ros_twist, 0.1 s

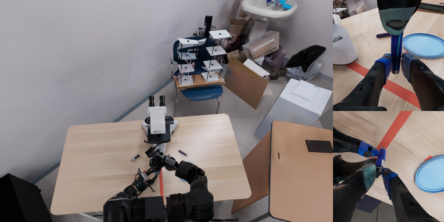R 271 5 124, 3 2 -100, 55 -84 0, 11. L 264 11 80, 54 -84 0, -84 -54 0, 12. Camera -114 -37 1285, 56 -3 -83, -9 -100 -2

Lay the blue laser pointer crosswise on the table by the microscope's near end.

right_twist: {linear: {x: -0.003, y: -0.002, z: -0.001}, angular: {x: -0.04, y: 0.07, z: -0.06}}
right_gripper: {position: 0.025}
left_twist: {linear: {x: 0.000, y: 0.000, z: 0.000}, angular: {x: 0.00, y: 0.00, z: 0.00}}
left_gripper: {position: 0.000}
